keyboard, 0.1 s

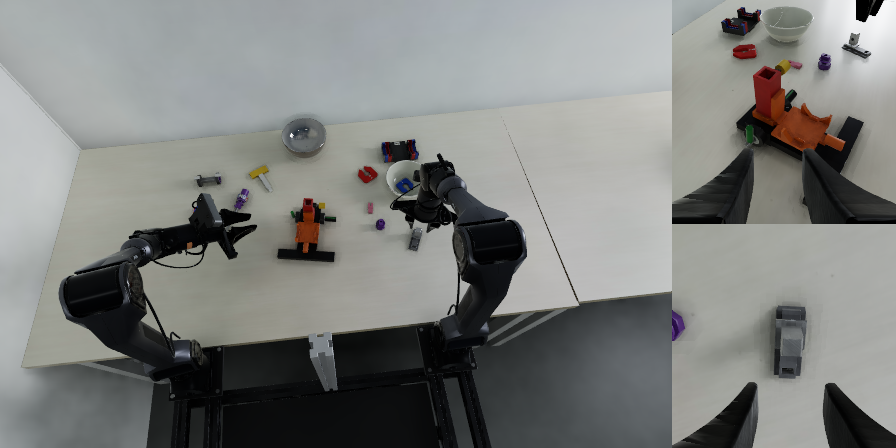R 213 903 480, 2 100 0, 96 -2 -29, 37. L -232 835 453, 78 44 44, 47 5 -88, 29. Camera 998, -1 88 47, 100 1 0

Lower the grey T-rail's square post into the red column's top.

R> d1 f1 w2 x1
